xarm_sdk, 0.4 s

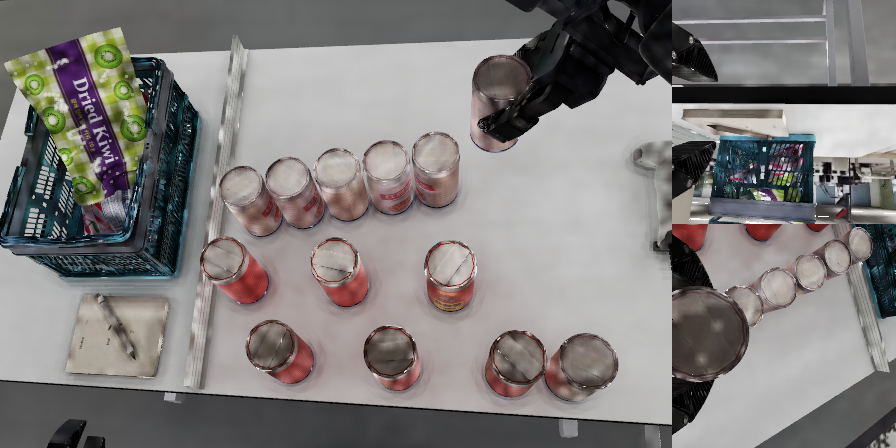R 565 -285 215, 20 49 -85, 92 -39 0, 64. L 183 289 32, 95 -4 -31, 31 -2 95, 54. Camera 145 -206 866, 38 16 -91, 3 -99 -16
right.set_servo_cartesian([565.3, -284.5, 214.6, -179.7, -31.7, 66.9])
right.set_gripper_position(550)
left.set_servo_cartesian([183.5, 289.1, 32.3, 107.8, -0.3, 87.5])
left.set_gripper_position(462)

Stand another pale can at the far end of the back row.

right.set_servo_cartesian([545.8, -285.4, 215.3, -179.8, -31.9, 69.1])
right.set_gripper_position(407)
left.set_servo_cartesian([183.2, 289.1, 32.1, 107.7, -0.4, 87.5])
left.set_gripper_position(469)
